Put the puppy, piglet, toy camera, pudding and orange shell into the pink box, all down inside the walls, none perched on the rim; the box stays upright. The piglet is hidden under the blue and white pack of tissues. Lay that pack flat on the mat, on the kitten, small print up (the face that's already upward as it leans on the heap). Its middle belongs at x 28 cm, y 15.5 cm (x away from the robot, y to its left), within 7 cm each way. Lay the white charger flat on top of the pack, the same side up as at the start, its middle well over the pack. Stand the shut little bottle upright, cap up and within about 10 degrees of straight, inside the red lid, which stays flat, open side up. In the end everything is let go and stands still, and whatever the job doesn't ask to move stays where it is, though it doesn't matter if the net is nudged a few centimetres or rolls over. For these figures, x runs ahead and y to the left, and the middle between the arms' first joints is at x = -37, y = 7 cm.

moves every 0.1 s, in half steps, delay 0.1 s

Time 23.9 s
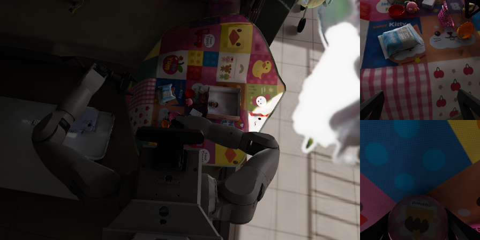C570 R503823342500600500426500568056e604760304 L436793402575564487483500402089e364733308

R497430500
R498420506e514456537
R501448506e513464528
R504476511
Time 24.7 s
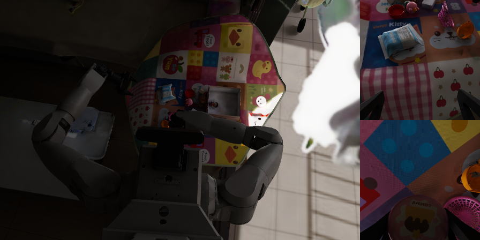C570 R502809343500600501426499568056e606754309 L436793402575564487483500402089e364733308

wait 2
R526482513499502502490
R550464527499504502490
R590460550501516498490
R608460567504528498490e577434487
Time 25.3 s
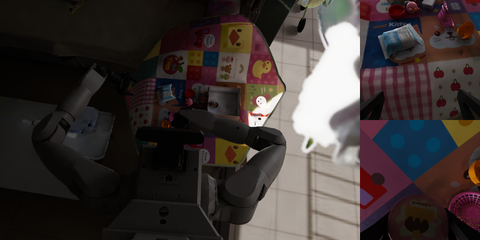C570 R508807344499600498428501570056e610751307 L436793402575564487483500402089e364733308

R616472569503534500490e576434481
R623474574504536498490
R621480572504538498490
R619486563501538498490
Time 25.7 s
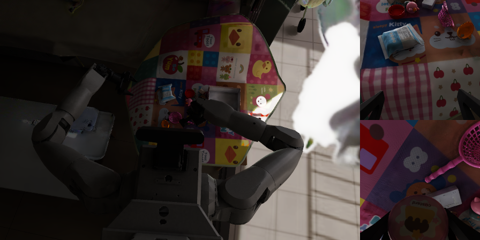C570 R529801357499600500445499584056e623741303 L436793402575564487483500402089e364733308

R617486561500536500490
R618488560498536499490
R619488563500536497490
R616486563501536498490e530464481
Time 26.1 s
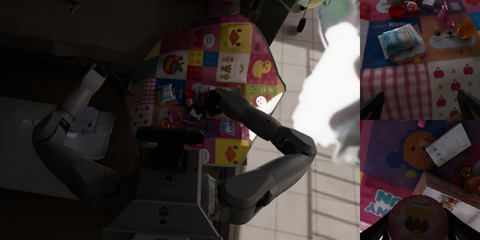C570 R551798369500600500468500595056e631735297 L436793402575564487483500402089e364733308

R616486563501536498490e527466485
R619480568501538498490
R601510559503532500490
R583538550503526500490
